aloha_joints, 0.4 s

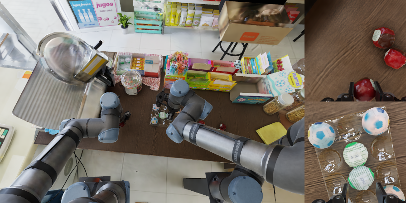R joints -42 -99 -124 -48 90 -20, 404 -90 54, 0 0 -100, 92 -38 0, 45. L joints -90 -86 -138 -47 90 -34, 351 204 52, -1 0 -100, 55 -83 -1, 33. Camera 67 48 939, 43 -3 -90, -3 -100 2
[-1.578, -1.498, -2.403, -0.819, 1.571, -0.594, 0.38, -0.737, -1.727, -2.156, -0.837, 1.571, -0.352, 0.51]

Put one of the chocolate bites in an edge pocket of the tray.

[-1.879, -1.593, -2.201, -0.926, 1.569, -1.020, 0.21, -0.889, -1.479, -2.329, -0.911, 1.572, -0.281, 0.59]
